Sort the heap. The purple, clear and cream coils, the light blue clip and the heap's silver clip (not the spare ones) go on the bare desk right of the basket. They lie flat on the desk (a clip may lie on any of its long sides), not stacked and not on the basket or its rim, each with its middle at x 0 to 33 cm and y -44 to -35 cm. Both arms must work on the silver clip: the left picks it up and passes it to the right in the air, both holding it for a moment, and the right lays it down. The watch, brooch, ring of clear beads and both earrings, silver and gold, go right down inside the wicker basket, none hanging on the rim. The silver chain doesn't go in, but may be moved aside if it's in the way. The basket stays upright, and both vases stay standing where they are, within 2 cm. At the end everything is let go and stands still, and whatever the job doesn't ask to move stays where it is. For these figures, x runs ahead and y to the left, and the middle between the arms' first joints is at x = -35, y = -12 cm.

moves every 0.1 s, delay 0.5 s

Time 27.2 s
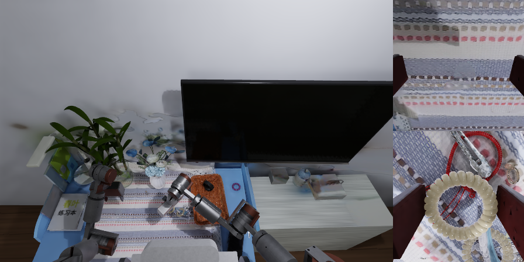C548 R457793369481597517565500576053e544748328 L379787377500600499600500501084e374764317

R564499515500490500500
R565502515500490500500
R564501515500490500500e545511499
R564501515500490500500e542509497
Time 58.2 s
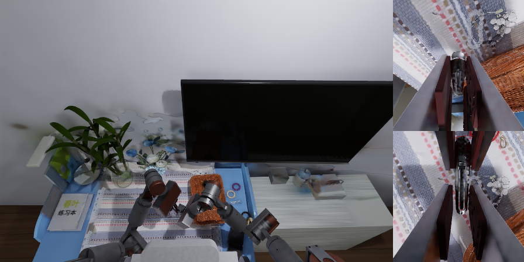C548 R477777352462590520544499590010e565762323 L471776355530594484545501589011e420762317

hold
hold
hold
L500500500500500500537
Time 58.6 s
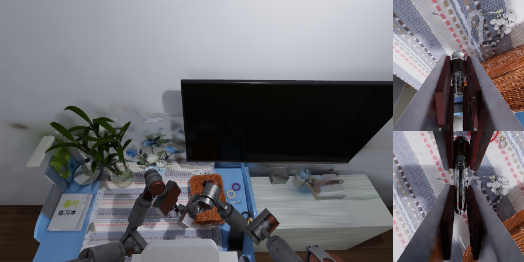C548 R477777352462590520544499590009e565762323 L470776355530594484545501589011e420762317

L500500500500500500537
L500500500500500500519
hold
hold
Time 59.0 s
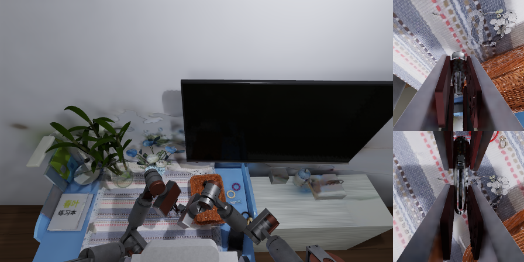C548 R477777352462590520544499590009e565762323 L470776355530594484545501589011e420762317

hold
hold
hold
R508500496 L493498504
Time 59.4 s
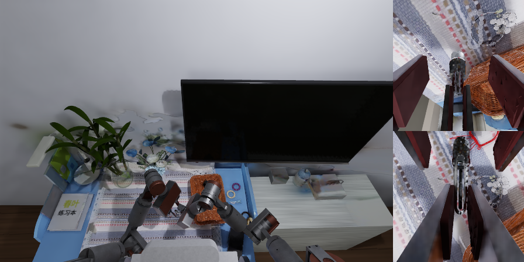C548 R477777352462590520544499590009e566763323 L471776355530594484545501589048e419761318

R517500491 L486496508
R527493493500498500500 L492501515503506501500e473493520
R534485496500496500500 L499506520507512503500e466489528
R548488507499494499500 L507511522511519505500
R558493517499492499500 L517514522513525506500
R561497520500492499500 L518517520513526506500e486479525
R563500520500492499500 L517520518514527506500e487481522
R563500519499492499500 L511523515513525506500
